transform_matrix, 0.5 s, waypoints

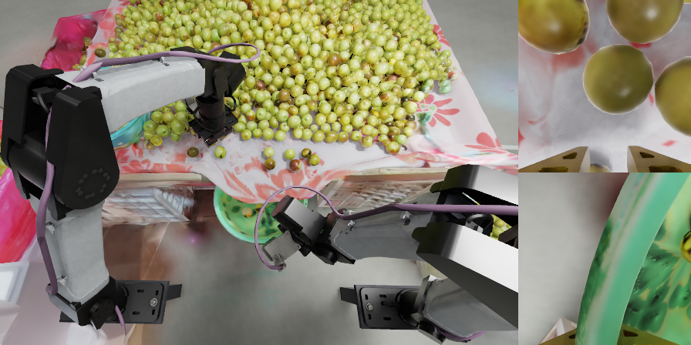R 174 -75 292, 24 23 -94, 69 64 34, 8. L 392 129 405, 7 11 -99, 65 -76 -4, 18. Camera 54 2 923, 42 1 -91, 2 -100 -1
right matrix: -0.679 0.693 0.243 0.174 0.735 0.638 0.232 -0.075 0.006 0.336 -0.942 0.292; gripper: 0.008
left matrix: 0.754 0.653 0.069 0.392 0.644 -0.756 0.114 0.129 0.127 -0.041 -0.991 0.405; gripper: 0.018

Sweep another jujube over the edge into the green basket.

right matrix: -0.683 0.687 0.248 0.173 0.731 0.646 0.220 -0.073 -0.009 0.332 -0.943 0.291; gripper: 0.000
left matrix: 0.757 0.647 0.095 0.387 0.638 -0.763 0.104 0.121 0.140 -0.018 -0.990 0.395
